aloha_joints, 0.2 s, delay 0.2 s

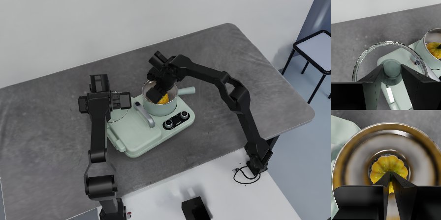R joints 29 122 110 -56 0 0, 442 -63 128, 33 17 -93, 48 -88 1, 3. L joints -17 86 78 -38 0 0, 397 178 241, 66 -21 -73, -30 -95 1, 25. Camera -376 296 1184, 54 -26 -80, -42 -91 1
[-0.302, 1.498, 1.356, -0.671, 0.004, -0.002, 0.29, 0.501, 2.135, 1.915, -0.970, 0.008, -0.004, 0.03]

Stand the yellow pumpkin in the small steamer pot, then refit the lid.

[-0.302, 1.498, 1.356, -0.671, 0.004, -0.002, 0.00, 0.501, 2.130, 1.907, -0.964, 0.008, -0.003, 0.49]
